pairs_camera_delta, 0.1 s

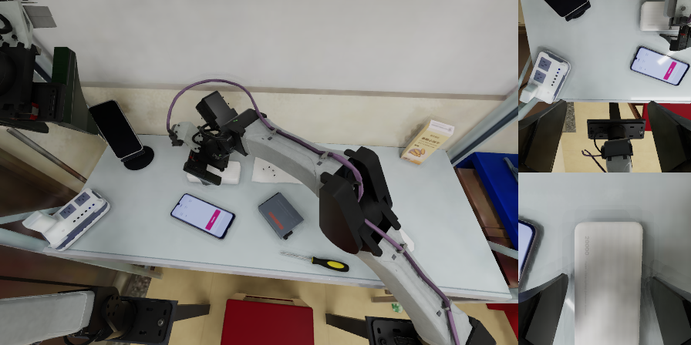R -150 -11 618, -68 32 66, 9 -86 51, 86. L -315 -78 343, 7 6 100, 100 5 -8, 86. Camera 541, -3 -52 -85

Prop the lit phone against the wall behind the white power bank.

R: position x=+2 y=+2 z=+1 rotation rx=-0.5 ry=+0.4 rz=-0.2 grip=+1 | L: position x=+0 y=+0 z=+0 rotation rx=+0.0 ry=+0.1 rz=+0.0 grip=+1
